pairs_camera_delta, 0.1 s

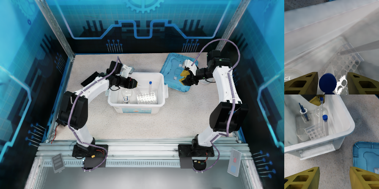R 220 -92 866, -74 10 66, 31 -83 47, 33. L -52 -67 979, 65 9 75, 73 20 -66, 32. Camera 959, 0 -50 -87

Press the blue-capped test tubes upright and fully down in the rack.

R: position x=+0 y=+0 z=+0 rotation rx=-0.1 ry=+0.0 rz=+0.0 grip=+1 | L: position x=-3 y=-2 z=+3 rotation rx=+0.5 ry=-1.6 rz=-0.2 grip=-5
